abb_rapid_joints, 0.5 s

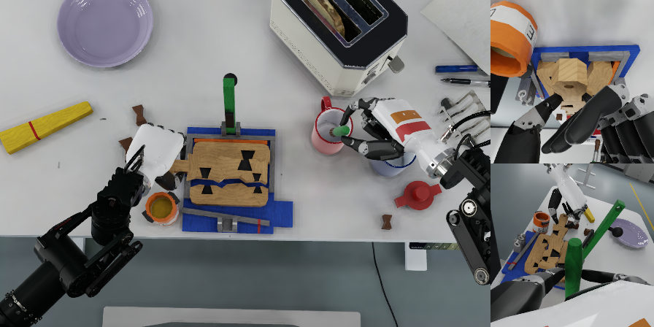R joints 39 -49 40 81 -69 14 8, 458 -188 235, 0 91 -42, 95 13 27, 15, tips -49 112 194, -57 151 212, -54 106 159, -75 108 152, -95 111 146. L joints -28 11 -47 -87 127 -30 29, 427 87 83, -6 -56 -83, 100 -6 -3, 21, tips 34 115 188, 39 170 196, 42 129 142, 58 138 132, 77 145 123. Camera 166 -37 1260, 22 1 -97, 3 -100 0
T_ROB_R: MoveAbsJ [38.9,-49.4,40.2,81.3,-69.0,13.6,8.5], vmax, fine, tool0;
T_ROB_R: g_MoveTo 15.5;
T_ROB_R: Set_thumb [-49.4,111.8,193.7];
T_ROB_R: Set_index [-56.8,151.1,212.3];
T_ROB_R: Set_middle [-54.5,106.2,158.5];
T_ROB_R: Set_ring [-75.0,107.6,151.6];
T_ROB_R: Set_little [-95.5,111.2,145.7];
T_ROB_L: MoveAbsJ [-28.2,10.5,-47.1,-86.7,126.8,-29.9,29.4], vmax, fine, tool0;
T_ROB_L: g_MoveTo 21.3;
T_ROB_L: Set_thumb [34.5,114.6,187.8];
T_ROB_L: Set_index [38.8,169.6,195.9];
T_ROB_L: Set_middle [42.2,128.8,141.8];
T_ROB_L: Set_ring [57.6,137.9,132.1];
T_ROB_L: Set_little [77.0,145.4,122.8];

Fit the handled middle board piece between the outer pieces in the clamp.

T_ROB_R: MoveAbsJ [38.3,-48.5,39.5,80.8,-70.8,11.6,8.6], vmax, fine, tool0;
T_ROB_R: g_MoveTo 0.0;
T_ROB_R: Set_thumb [-49.4,111.6,193.8];
T_ROB_R: Set_index [-56.8,150.4,212.2];
T_ROB_L: MoveAbsJ [-27.7,10.1,-46.3,-85.5,127.7,-27.9,28.6], vmax, fine, tool0;
T_ROB_L: g_MoveTo 0.0;
T_ROB_L: Set_thumb [34.5,114.3,187.8];
T_ROB_L: Set_index [38.8,169.2,195.8];
T_ROB_L: Set_ring [57.6,137.9,132.0];
